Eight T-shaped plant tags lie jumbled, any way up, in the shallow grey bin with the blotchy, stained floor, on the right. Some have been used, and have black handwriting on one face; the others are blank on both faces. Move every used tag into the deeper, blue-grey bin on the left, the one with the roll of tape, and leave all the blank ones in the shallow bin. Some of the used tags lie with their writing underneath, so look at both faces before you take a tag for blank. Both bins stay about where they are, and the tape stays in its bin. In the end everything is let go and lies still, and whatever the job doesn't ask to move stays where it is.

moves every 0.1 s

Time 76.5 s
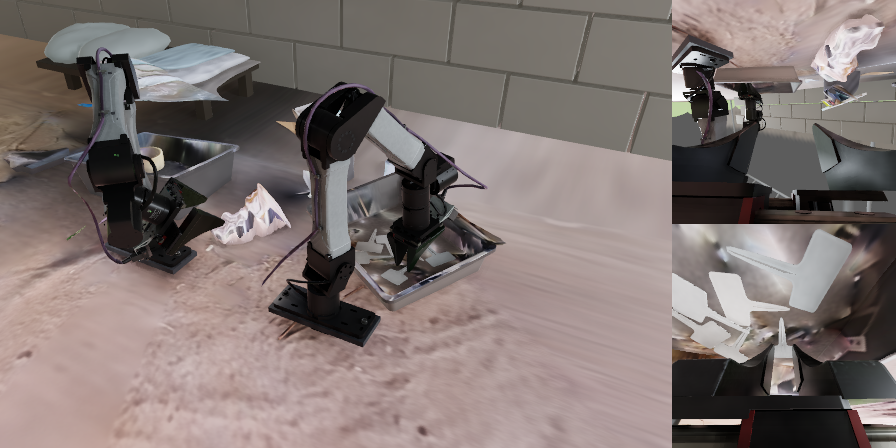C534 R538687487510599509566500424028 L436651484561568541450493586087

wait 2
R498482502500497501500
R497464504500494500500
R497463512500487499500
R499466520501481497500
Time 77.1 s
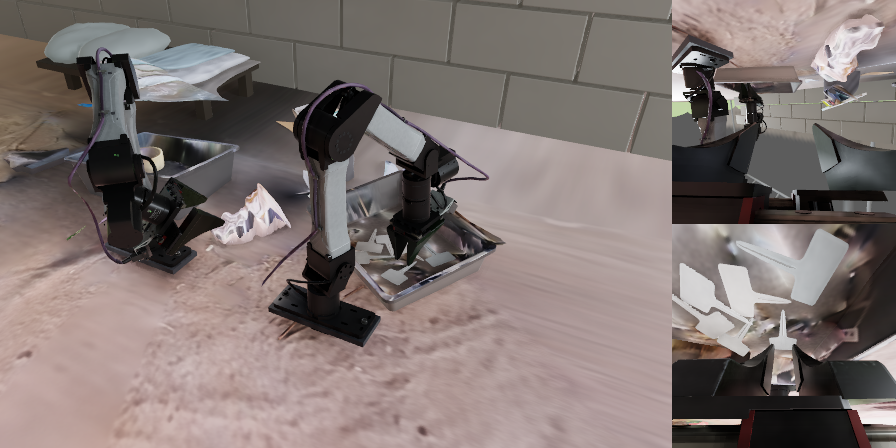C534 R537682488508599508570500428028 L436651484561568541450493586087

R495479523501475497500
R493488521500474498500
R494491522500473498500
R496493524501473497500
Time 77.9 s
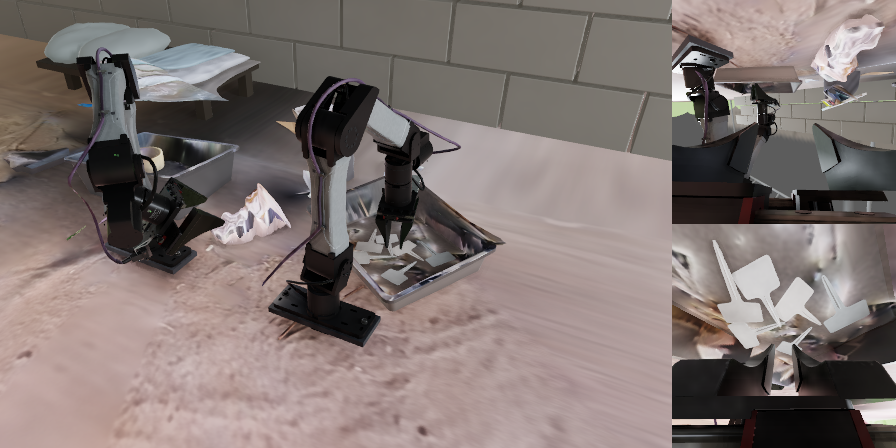C534 R532681499505600508596497473026 L436651484561568541450493586087

R500499530503472496500
R501503530504474496500
R503502527504480496500
R505503523505487497500
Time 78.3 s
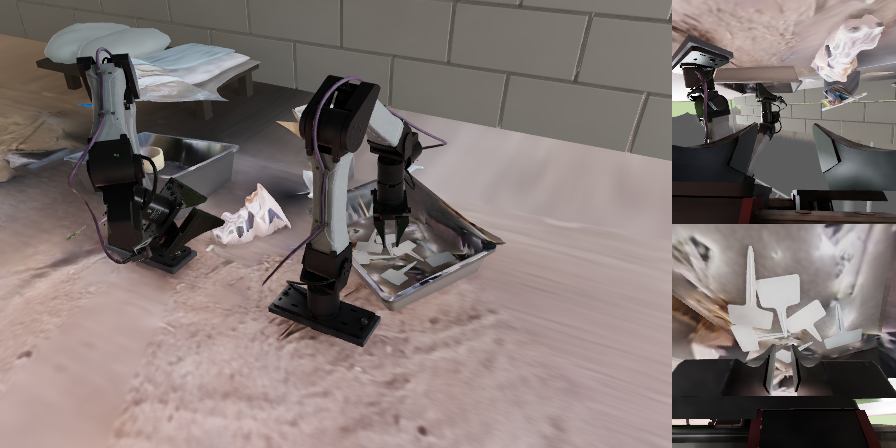C534 R531684503504600508600496495024 L436651484561568541450493586087

R506504520505491497500
R505506518505494497500
R503507516505495498500
R502507513504496498500
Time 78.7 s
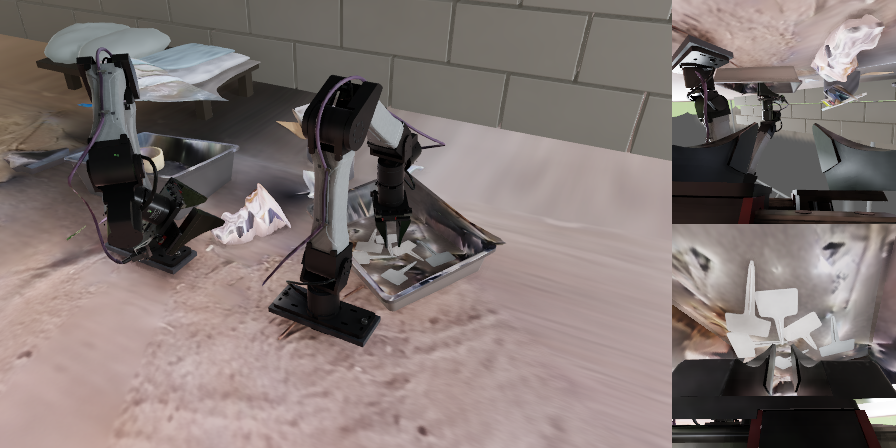C534 R532686505506599510600494500024 L436651484561568541450493586087

R500509510503496499500
R499510509503496500500
R498509509503496500500
R498506509503497500500
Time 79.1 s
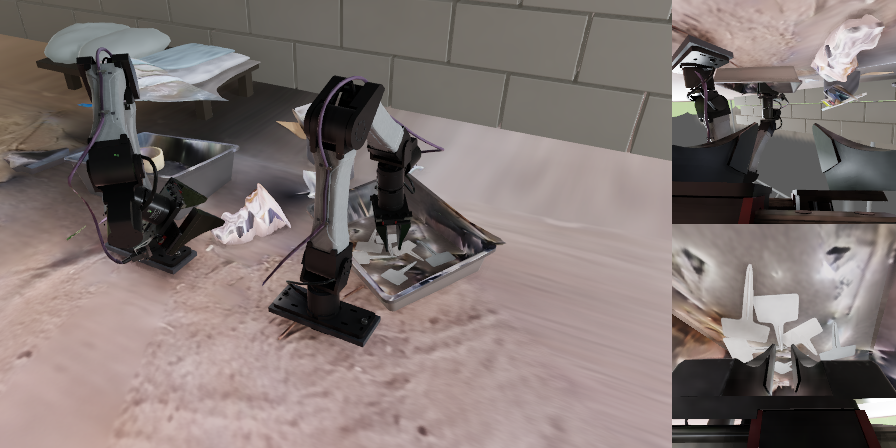C534 R532688506506599510600494501024 L436651484561568541450493586087

R498503509503497500500
R498501509503498500500
R497501508502498500500
R497501507502498500500
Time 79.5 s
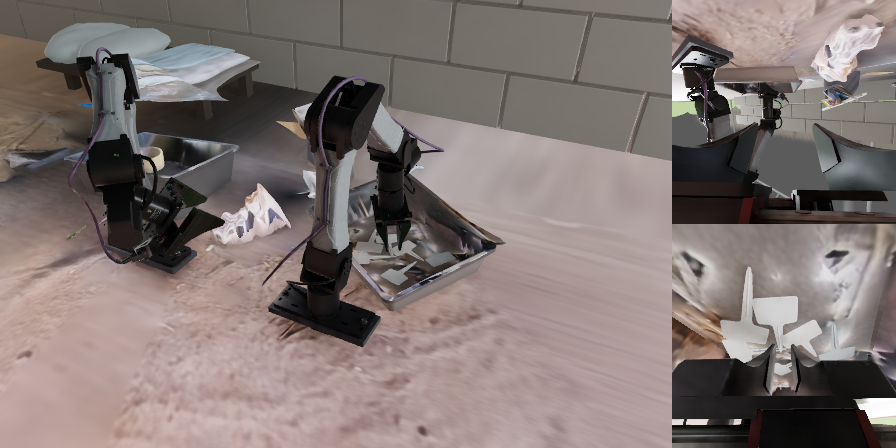C534 R532689506506599511600494502024 L436651484561568541450493586087

R497501507502498500500
R498500506
R499500504
R499500502
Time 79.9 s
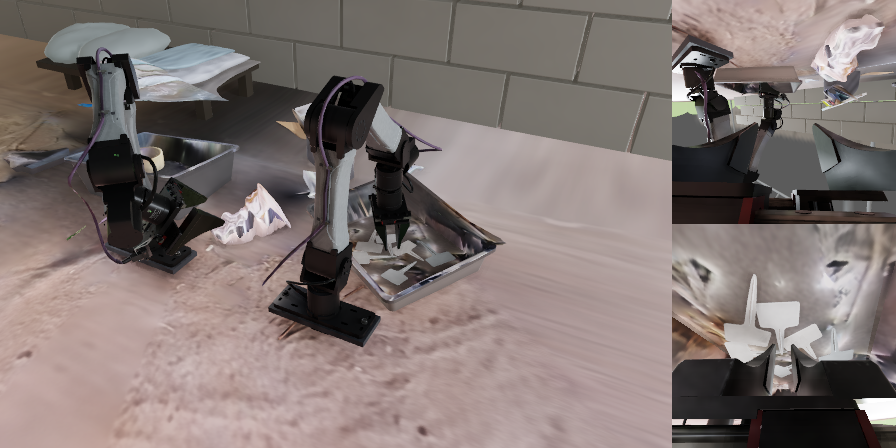C534 R532689508506599512600493503024 L436651484561568541450493586087

hold
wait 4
R499503500
R499505499
R499508499
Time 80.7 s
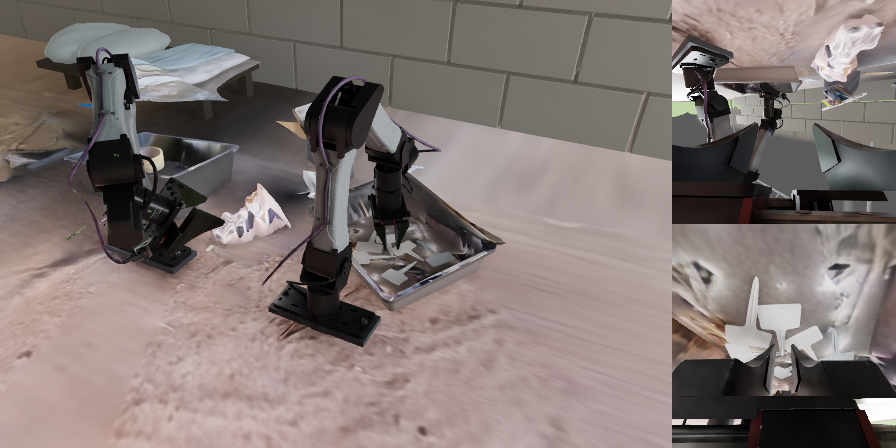C534 R532689508506599512600494503024 L436651484561568541450493586087

R499509499
R500509500
R499510499
R500510499500500500476
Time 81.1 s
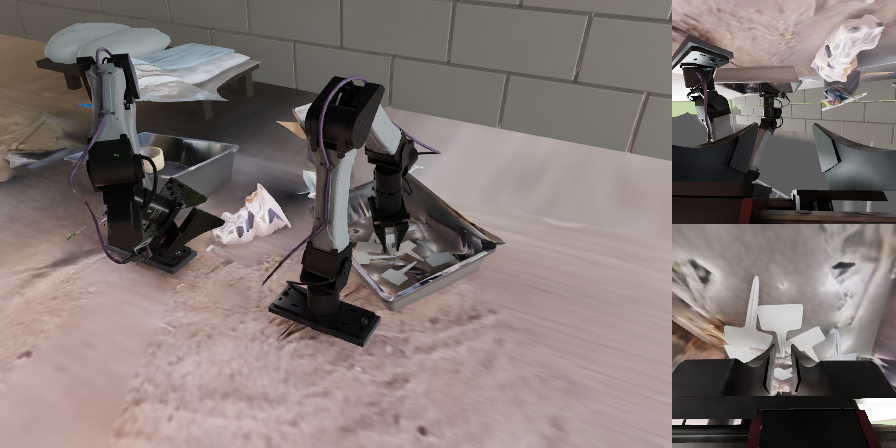C534 R532690508507599512600493504018 L436651484561568541450493586087

R499509499500500500476
R495510499500500503488
R495509498500501503493
R495509499500501503493
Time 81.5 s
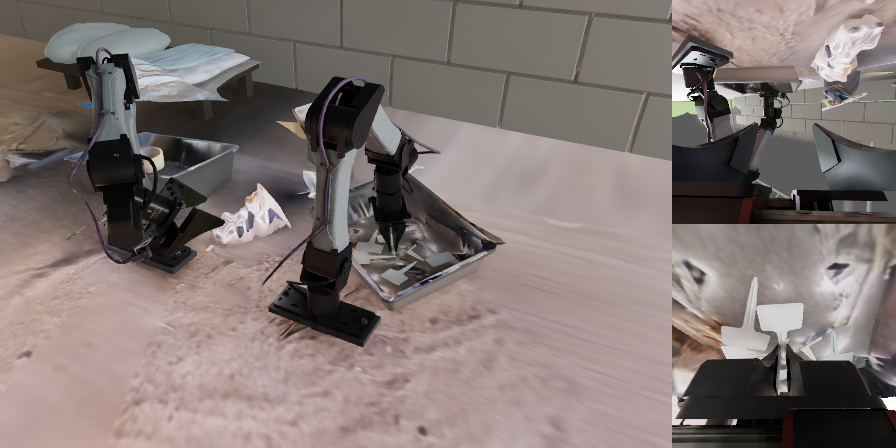C534 R533690508508599512600492504008 L436651484561568541450493586087

R495509498500501503493
R495487498
R494465498500500503493
R488449499501501506493
R484435499502501507493
R477439498504502510493
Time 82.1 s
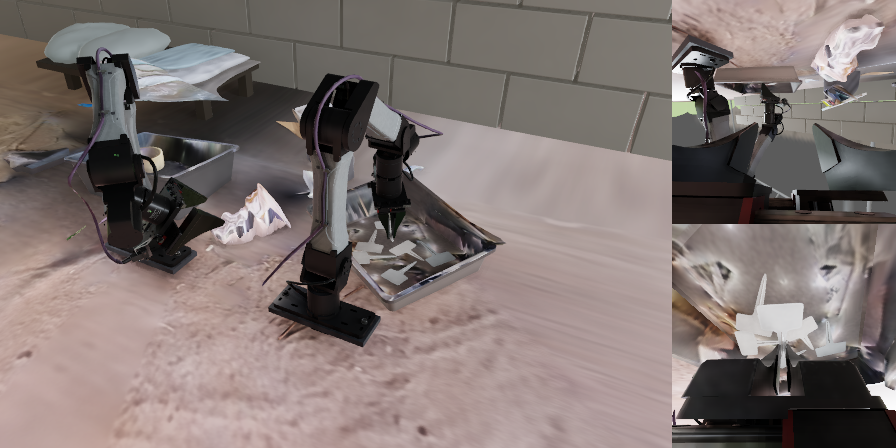C534 R531679509504599515600496505008 L436651484561568541450493586087

R468450492503503514493
R460461487501504518493
R456464488501504519493
R456463492502504520493
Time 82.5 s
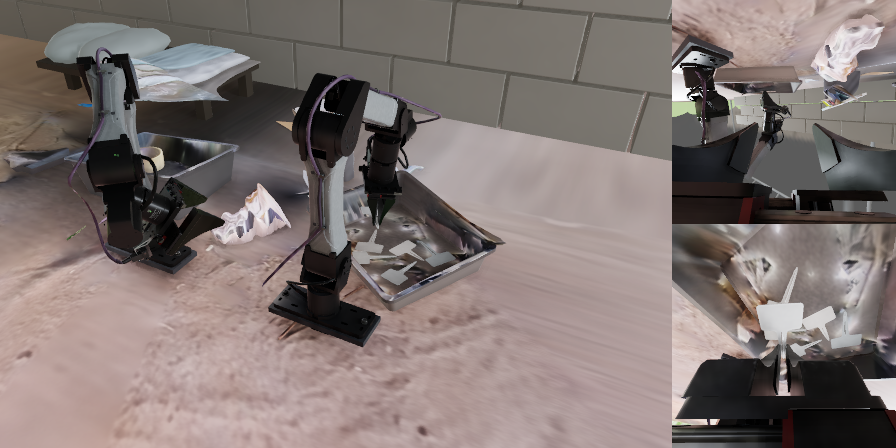C534 R521670507489598516599511504008 L436651484561568541450493586087

R456461494503505520493
R456461494502505520493
R455461493502506520493
R455461492501506521493
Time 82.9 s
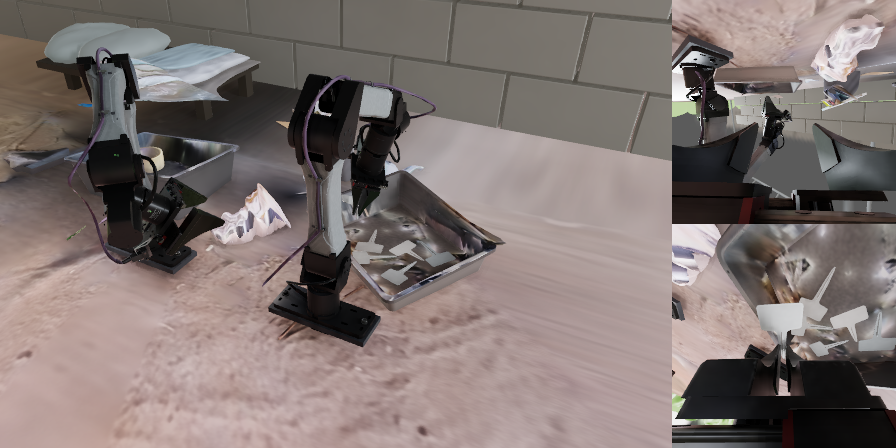C534 R509663507472594518596529502008 L436651484561568541450493586087

R455460492501506521493
R455460493500506522493
R455459493500506522493
R455459492499506522493
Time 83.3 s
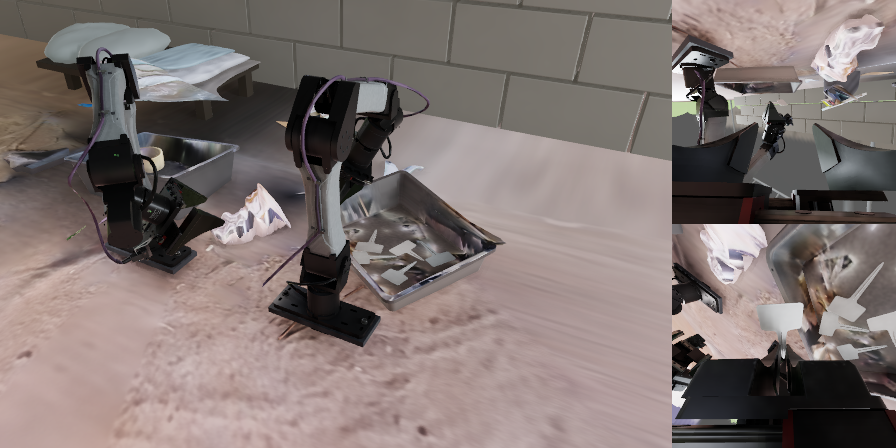C534 R498656506455587519589546499008 L436651484561568541450493586087

R454458491499506522493
R454458491498506522493
R454457492497506522493
R455457492496506522493
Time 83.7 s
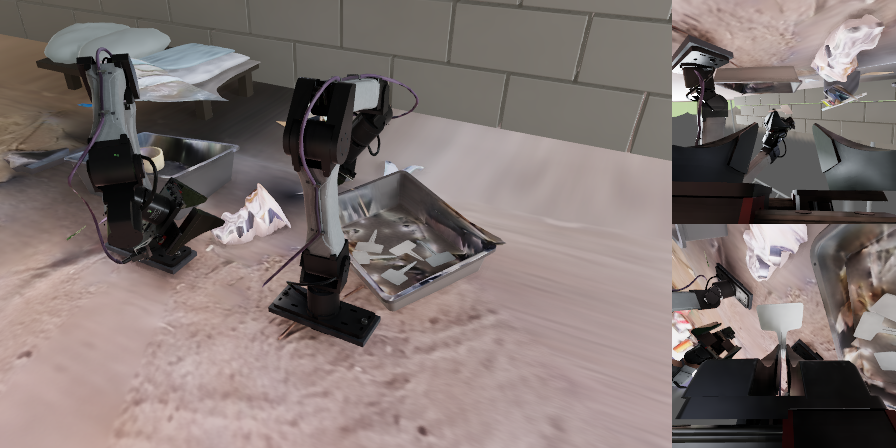C534 R486649504440578518579562495008 L436651484561568541450493586087

R456457492496506522493
R468464493497506517493
R480471494498505512493
R489478495499504507493
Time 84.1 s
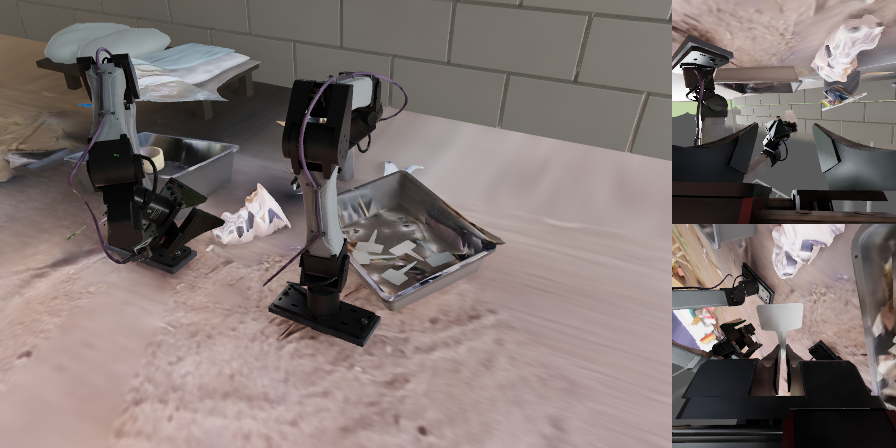C534 R478644504431570518570571491008 L436651484561568541450493586087

R492481496499503505493
R494483496500503504493
R494483496500502504493
R495486496500502503493
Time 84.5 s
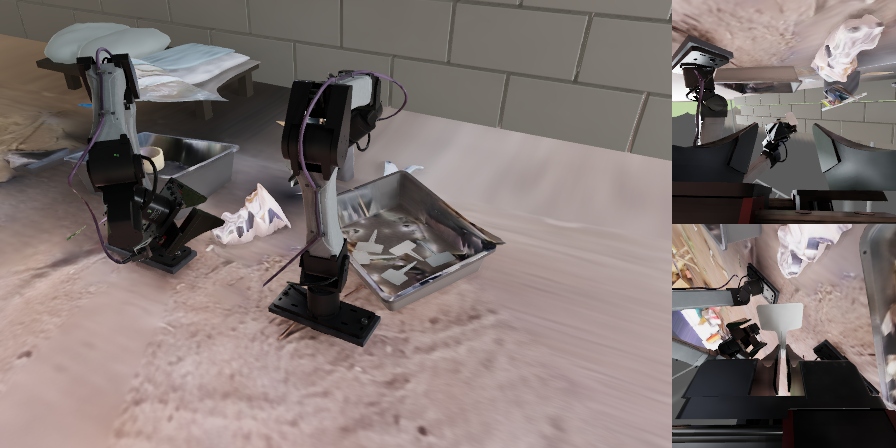C534 R477641503429568519567573490008 L436651484561568541450493586087

R497490497
R499495498
hold
hold
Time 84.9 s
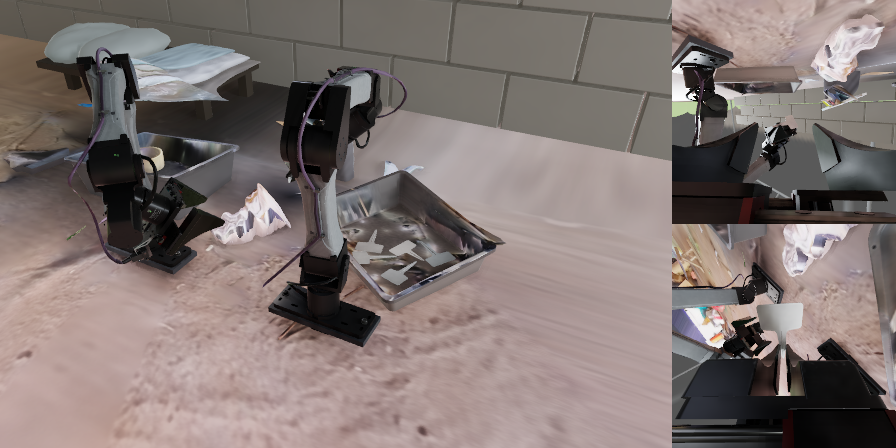C534 R476639502428567519566574489008 L436651484561568541450493586087

R501501502
R502502502
R502502502
R501502502
R501502501
R501502501
R501501501
R501501501
R513508506502499494493
R525515511503498490493
R536522515504497485493
R542527517504496482493
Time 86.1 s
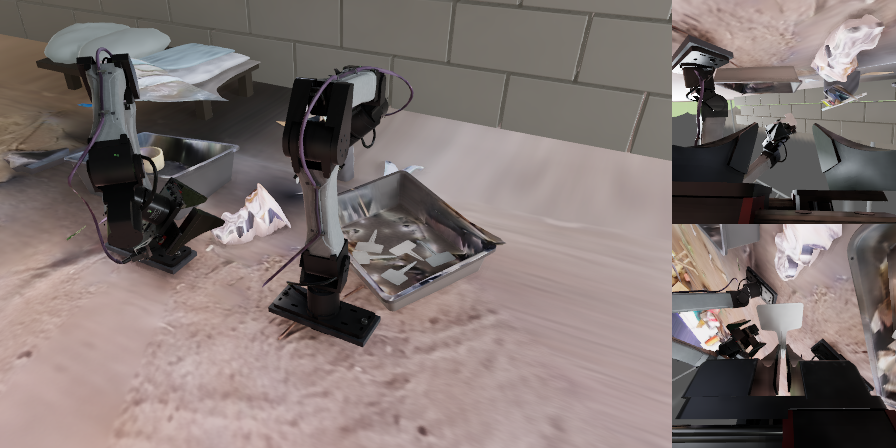C534 R481642505432571520570571490008 L436651484561568541450493586087

R544528517505494480493
R545528517505494479493
R547529517505494479493
R548529517504494479493
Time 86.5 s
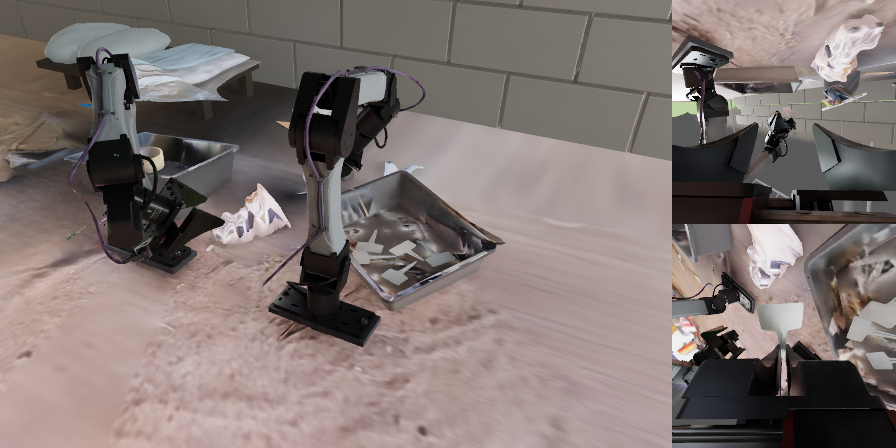C534 R492648510443580520580559494008 L436651484561568541450493586087

R549529517503494479493
R549529518503494479493
R549528517502494478493
R550528517502494478493
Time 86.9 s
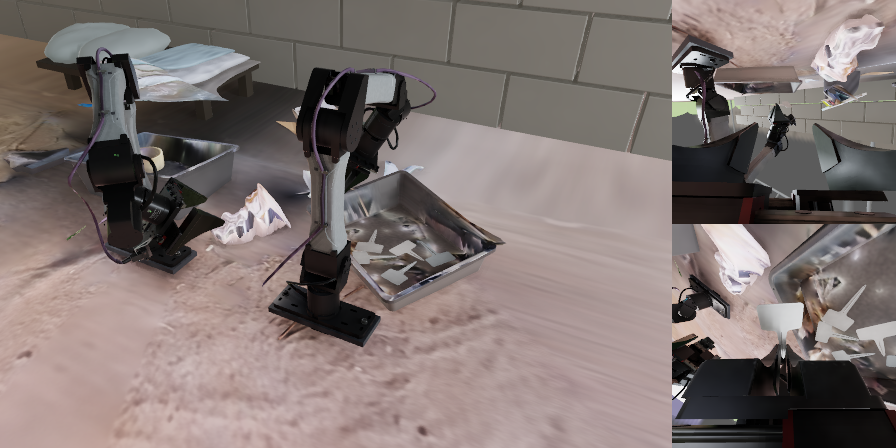C534 R504655515455587520589546499008 L436651484561568541450493586087

R551527518501494478493
R552528518500494478493
R552528518500494478493
R552527517499495478493
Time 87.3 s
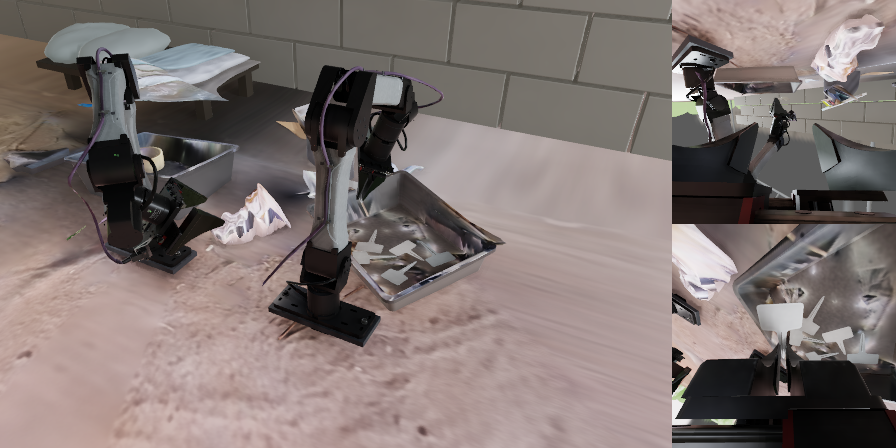C534 R515662519469593518595531503008 L436651484561568541450493586087

R553526517499495478493
R554526517499495478493
R552529516498495479493
R550532515497495480493
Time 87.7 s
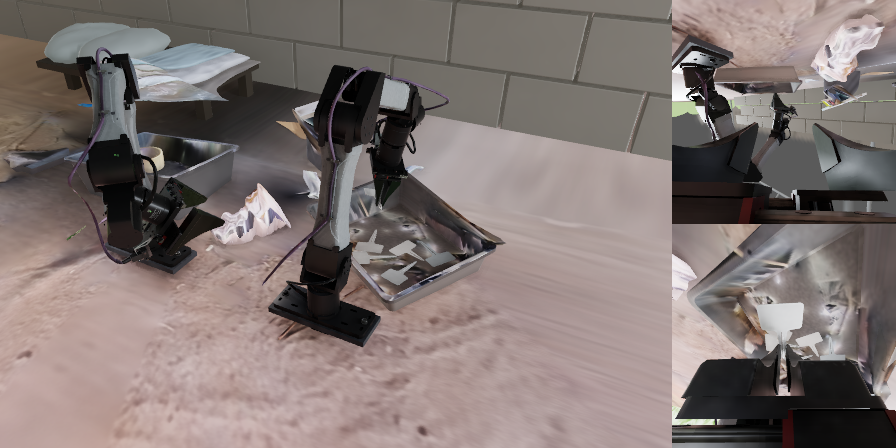C534 R526670524482597515598517506008 L436651484561568541450493586087

R543534513498496482493
R537533510498497485493
R531530508499498487493
R523524502498498490493
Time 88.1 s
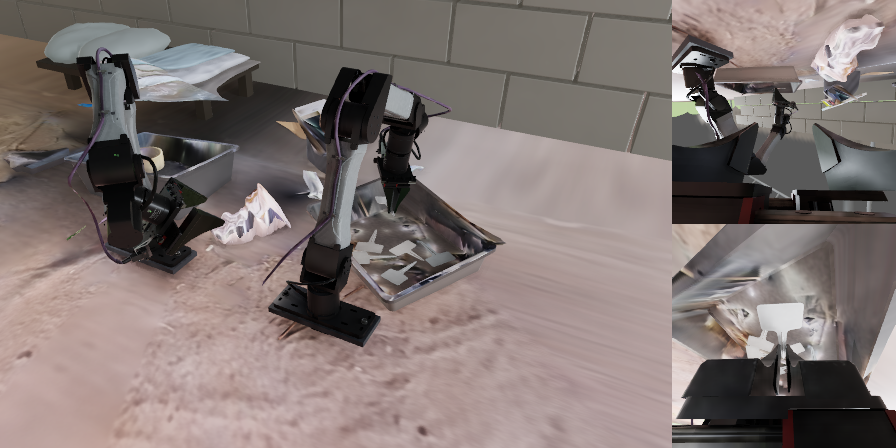C534 R534677528491598515599507509008 L436651484561568541450493586087

R518524498497498492493
R514525495497499494493
R511527493496499495493
R510527492496499496493
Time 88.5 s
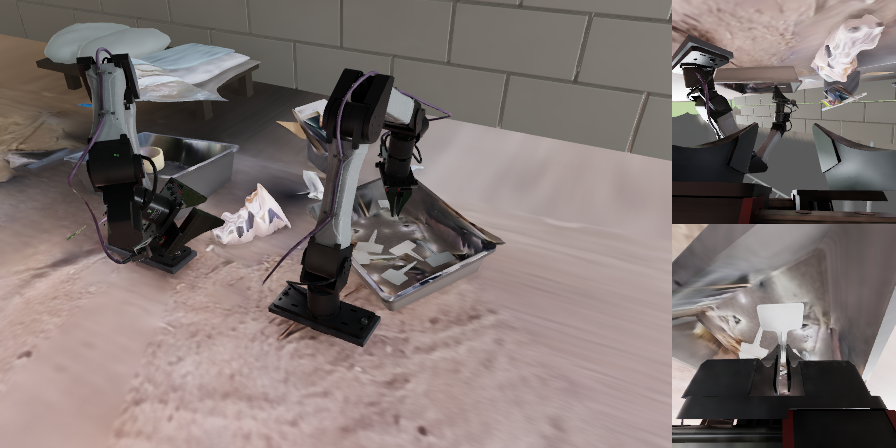C534 R535680529494598516599505510008 L436651484561568541450493586087

R510524492496499495493
R510523493496499495493
R510523492496500495493
R509523492495500496493
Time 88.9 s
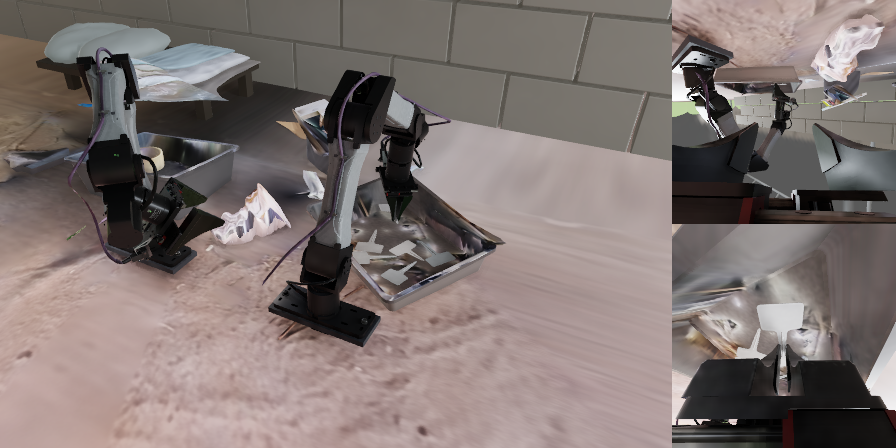C534 R536683530495598517599504510008 L436651484561568541450493586087

R508520491495500496493
R508517491496500496493
R508515491496500496493
R507514490496500496493
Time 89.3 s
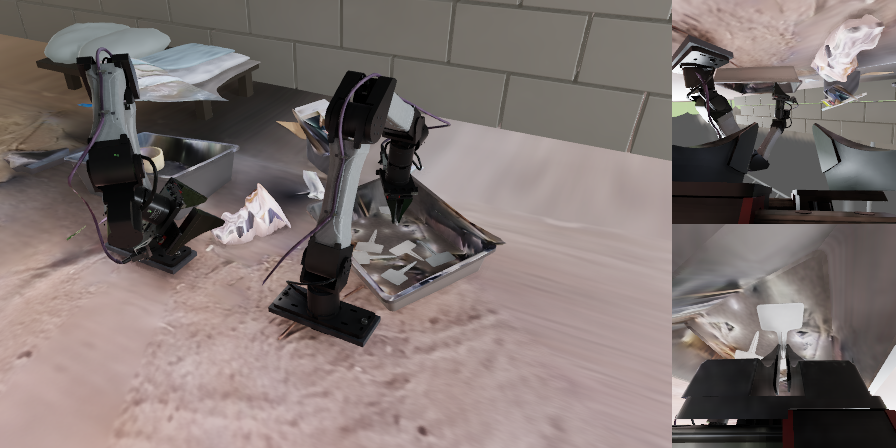C534 R536685530495598517599504510008 L436651484561568541450493586087

R507513490496500497493
R507513490495500497493
R506511491496499497493
R505507495497499498493
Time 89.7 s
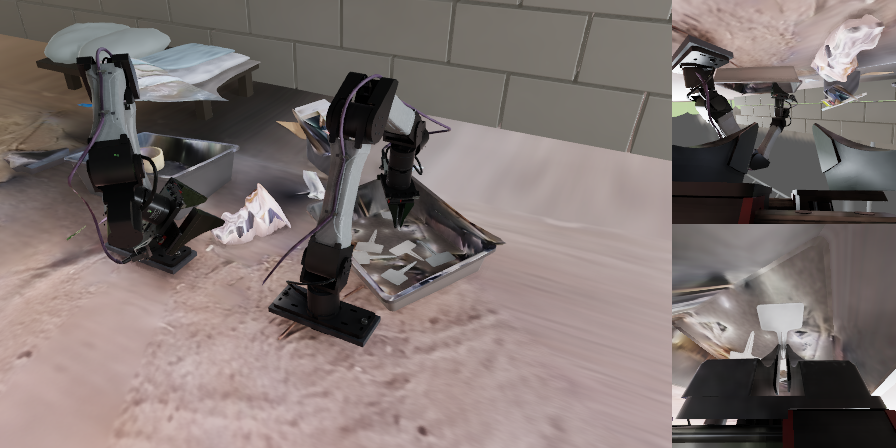C534 R537688528497599513599502510008 L436651484561568541450493586087

R502503497
hold
hold
hold
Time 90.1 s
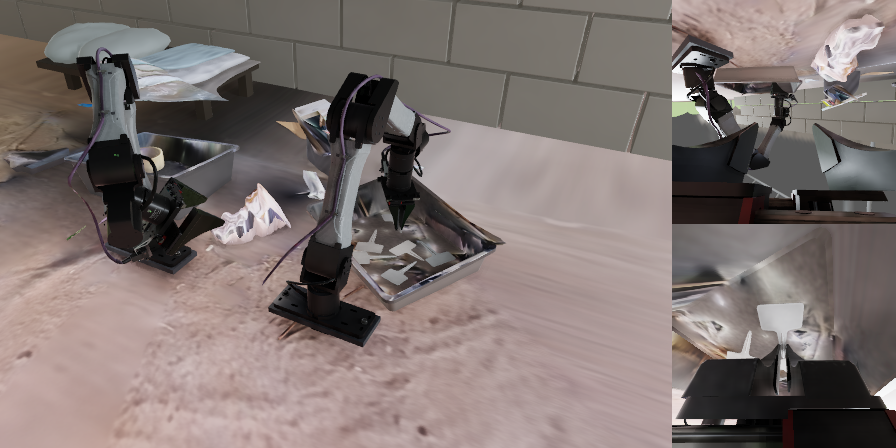C534 R538688527498599512599501510008 L436651484561568541450493586087

hold
R500499501500500500522
R500500501500500500522
R500499501500500500518
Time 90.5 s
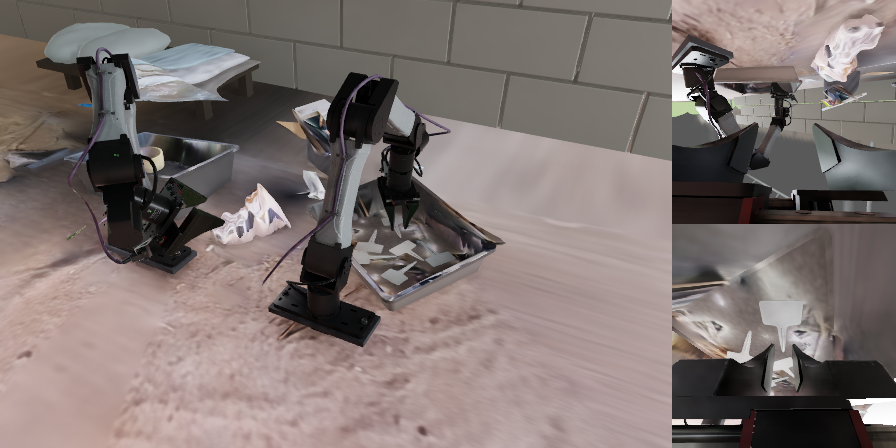C534 R538688527498599512599501511028 L436651484561568541450493586087

hold
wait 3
R497483499500502500500
R494467498500505499500
R485466494500511498500
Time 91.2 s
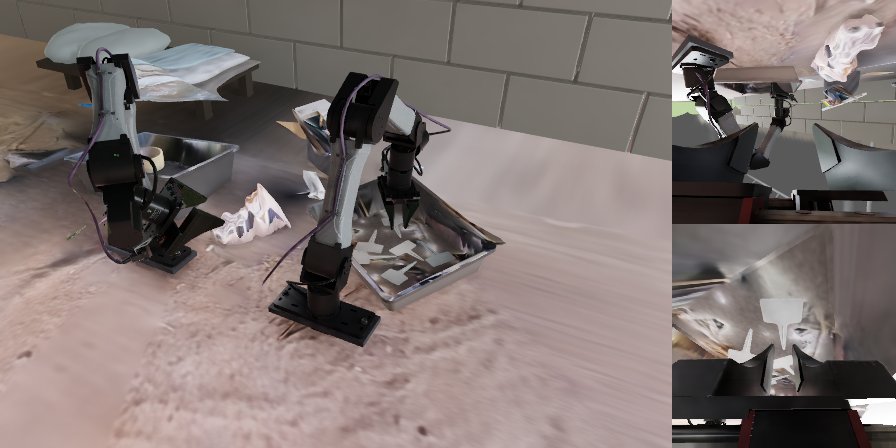C534 R538687527498599511600502509028 L436651484561568541450493586087

R477467490500518497500
R469476487500522496500
R464489482499524496500
R466503480499524497500
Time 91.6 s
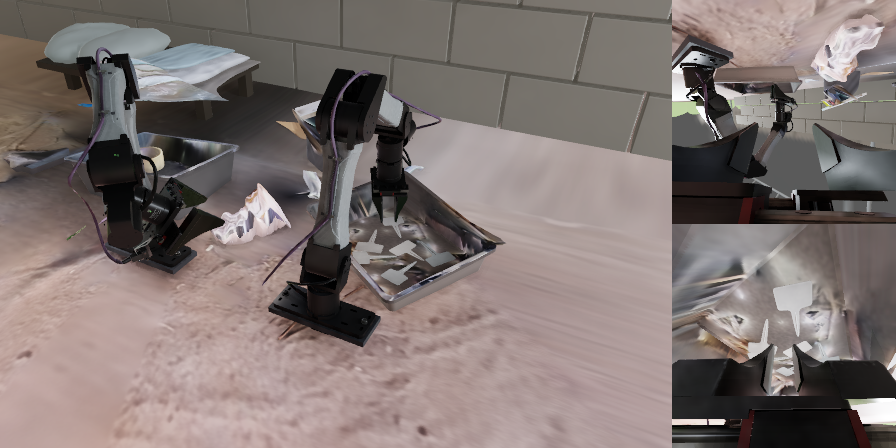C534 R530682524503600509600498492028 L436651484561568541450493586087

R473508484501523496500
R481507493504520495500
R489505501505515495500
R494504505506510496500
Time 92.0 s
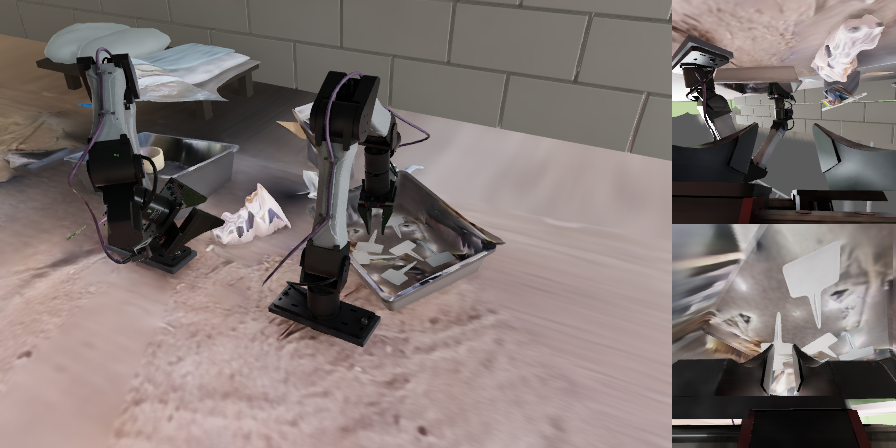C534 R524686519506600506597495476028 L436651484561568541450493586087

R497503505506507496500
R497504503505505497500
R496504502504504497500
R496504502504503498500
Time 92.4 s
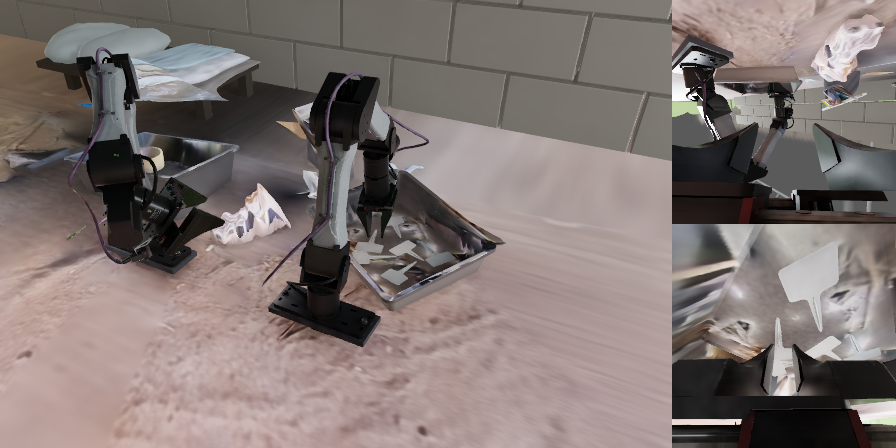C534 R524689520508599508596494472028 L436651484561568541450493586087

R495505502503502498500
R496504501502502498500
R496502501502502498500
R496501500
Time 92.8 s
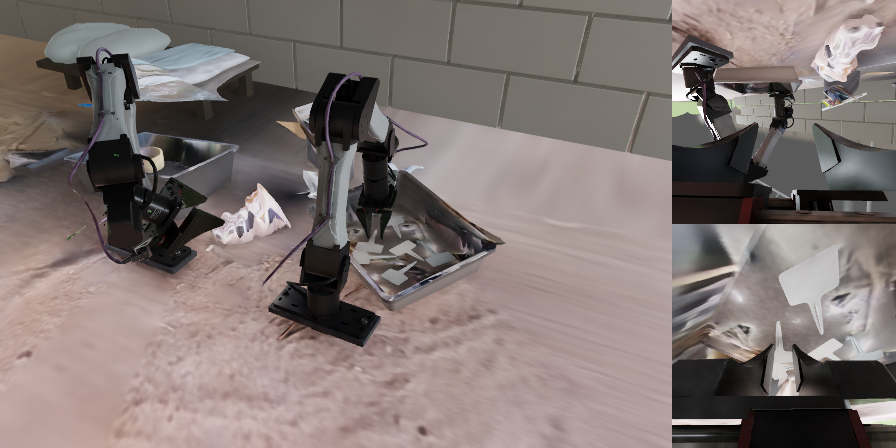C534 R524690520509599509596494471028 L436651484561568541450493586087

R496501499
R495501499
R495501499
R496500499
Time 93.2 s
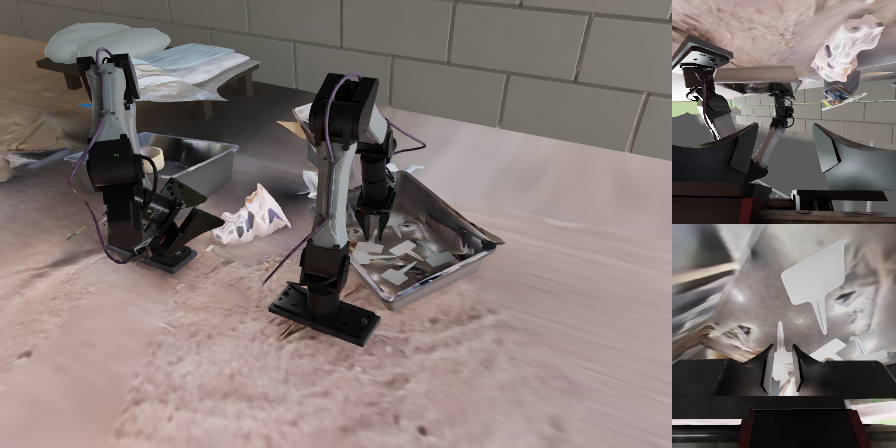C534 R523691520509599509595494471028 L436651484561568541450493586087

R499498501
R501497502
R501496502
R500496501
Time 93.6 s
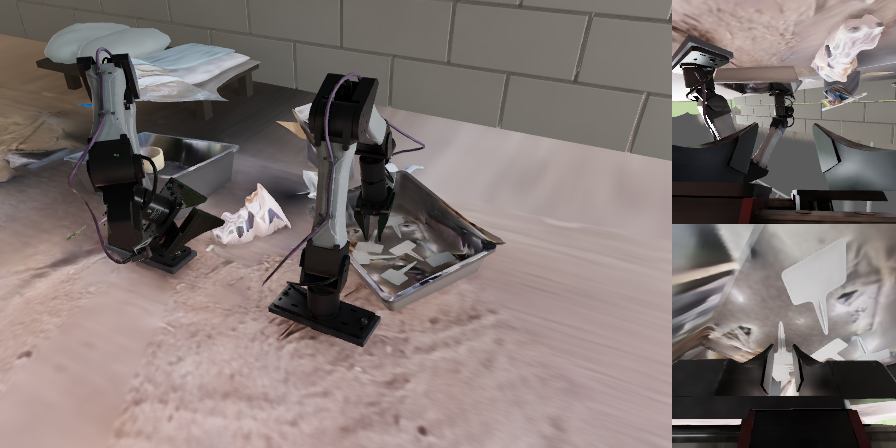C534 R523691520510599509595493470028 L436651484561568541450493586087

R500497501
R500497500
hold
hold
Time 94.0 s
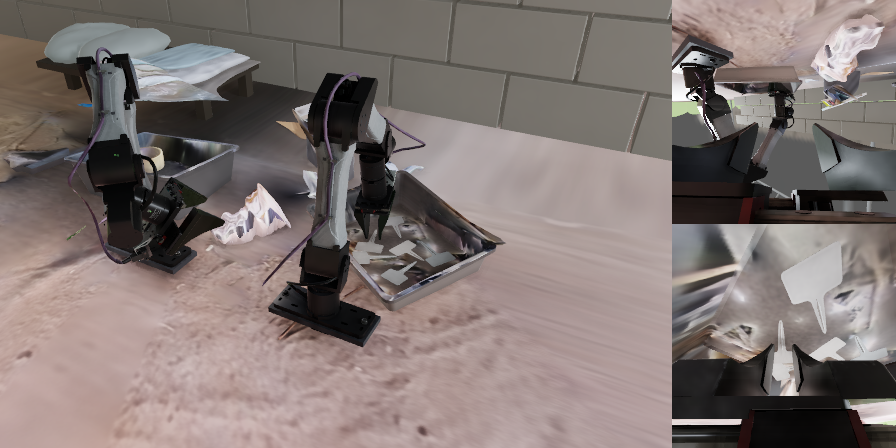C534 R523690520510599510595493469028 L436651484561568541450493586087

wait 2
R498504500
R497507500
R498510501
R499511502
R500510502500500500471
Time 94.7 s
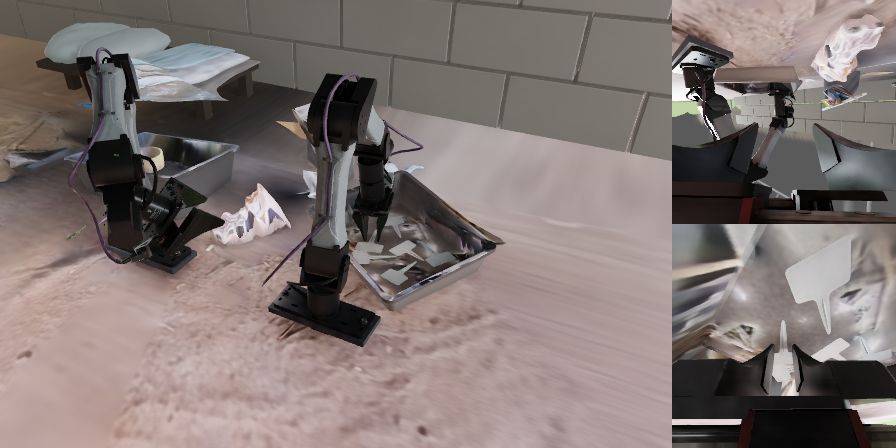C534 R522691520510599510595493470021 L436651484561568541450493586087

R500509501500500501471
R501508500499500501486
R501508500499500501489
R501508500499500501489
R501508500499500501489
R500485499
R499462499
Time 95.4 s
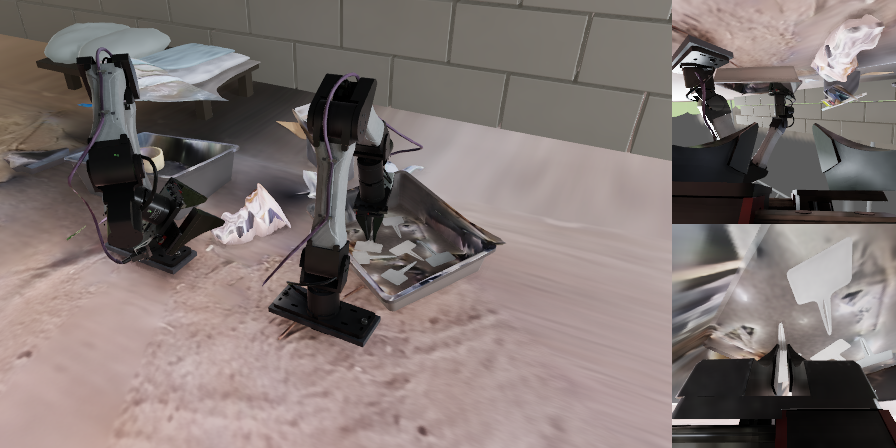C534 R522691520510599510595493470011 L436651484561568541450493586087

R490442497500500506490
R482425495502500510490
R468426488503499517490
R455437478502499524490
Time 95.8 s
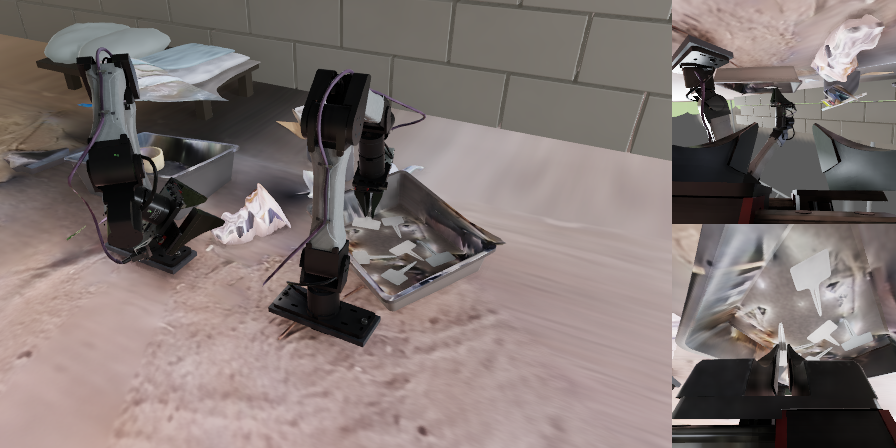C534 R519674521504599515596500471011 L436651484561568541450493586087

R447450472499499529490
R443454471499499531490
R442452475500500532490
R442448477502501532490
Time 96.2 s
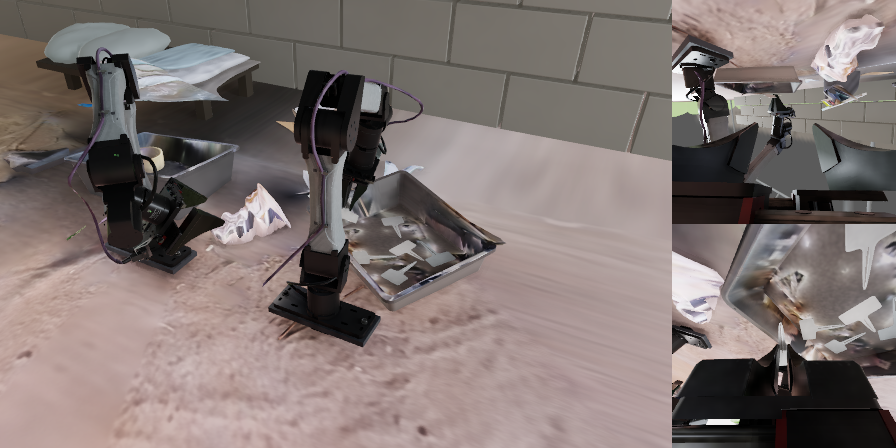C534 R505664514479597514593524473011 L436651484561568541450493586087

R442446479502501532490
R442445479502502532490
R442445478502502533490
R442445477501502533490
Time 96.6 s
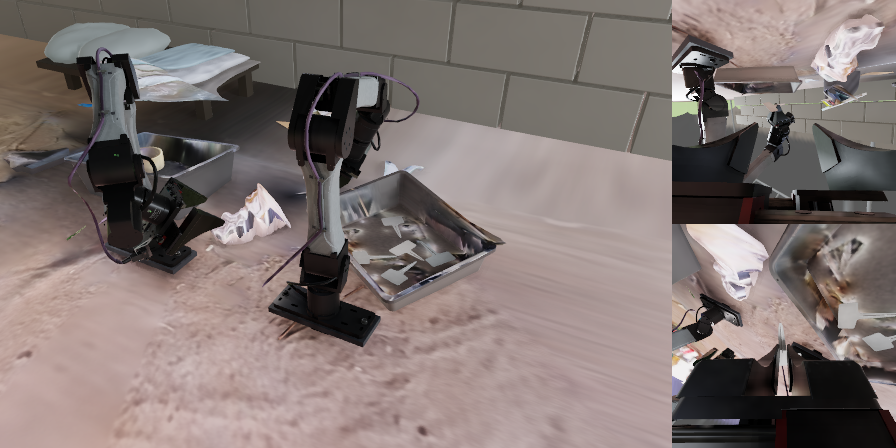C534 R492654509456588517584547472011 L436651484561568541450493586087

R441444477501502534490
R440444476500502534490
R454456480499502527490
R468469484498501519490
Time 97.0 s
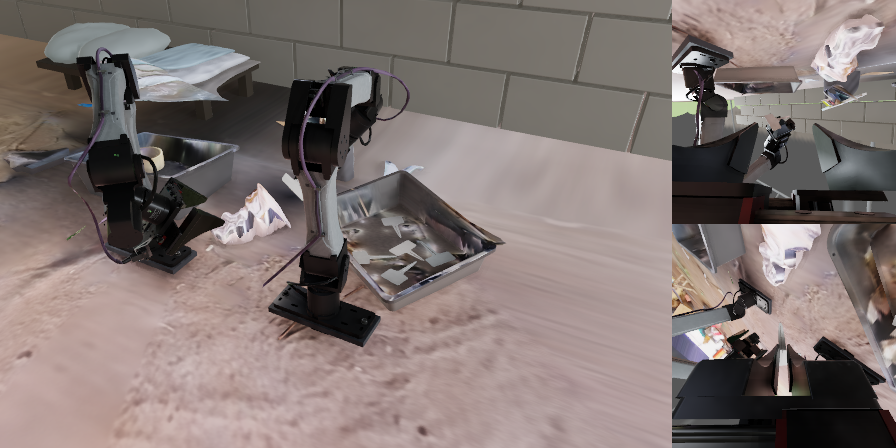C534 R480643506438575521571566474011 L436651484561568541450493586087

R480480488496501513490
R485484489496501510490
R487486490496501509490
R487487490497500508490
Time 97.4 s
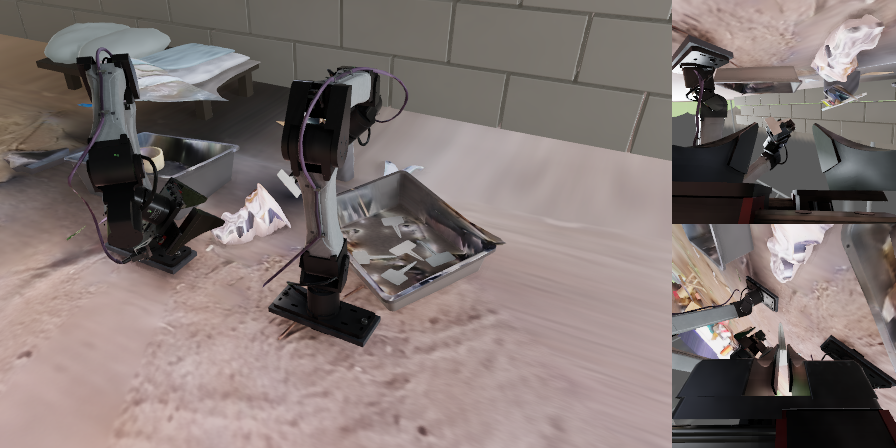C534 R478641505434572520567569472011 L436651484561568541450493586087

R489488491497500507490
R493491493498500504490
R496494496
R499497498
